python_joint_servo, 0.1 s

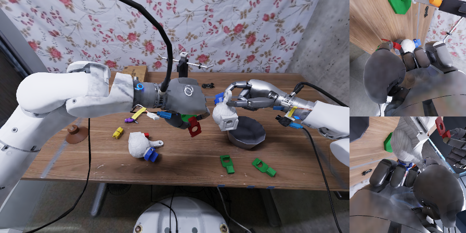R joints -61 -43 -4 -95 17 25 35, 492 -141 213, -11 93 -34, -99 -10 5, 20, tips -38 -146 234, -38 -176 234, -13 -138 139, 5 -143 129, 24 -148 124. L joints 45 37 19 -127 60 -47 -33, 413 -23 197, 38 -12 -92, 46 -83 30, 19, tips -54 153 223, -53 181 224, -25 148 130, -6 152 122, 12 163 111. Camera 111 24 538, 69 1 -73, 0 -100 -1
right.servo_j([-1.062, -0.759, -0.075, -1.654, 0.301, 0.432, 0.616])
right.gripper.move(0.020)
right.move_thumb(-0.038, -0.146, 0.234)
right.move_index(-0.038, -0.176, 0.234)
right.move_middle(-0.013, -0.138, 0.139)
right.move_ring(0.005, -0.143, 0.129)
right.move_little(0.024, -0.148, 0.124)
left.servo_j([0.785, 0.638, 0.325, -2.225, 1.051, -0.815, -0.571])
left.gripper.move(0.019)
left.move_thumb(-0.054, 0.153, 0.223)
left.move_index(-0.053, 0.181, 0.224)
left.move_middle(-0.025, 0.148, 0.130)
left.move_ring(-0.006, 0.152, 0.122)
left.move_little(0.012, 0.163, 0.111)

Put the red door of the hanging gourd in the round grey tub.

right.servo_j([-1.212, -0.840, 0.095, -1.725, 0.393, 0.428, 0.607])
right.gripper.move(0.000)
left.servo_j([0.762, 0.461, 0.423, -2.005, 0.992, -0.661, -0.581])
left.gripper.move(0.000)
